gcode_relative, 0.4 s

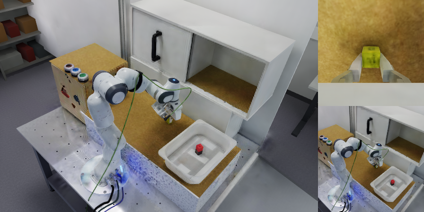R 438 -89 25, 0 1 -100, -31 -95 0, 32. Camera -627 -897 1269, 58 50 -65, 68 -73 5

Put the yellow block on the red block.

G91 G1 X0.1 Y-1.6 Z31.8 A0.0 B0.0 C0.0 S0.0
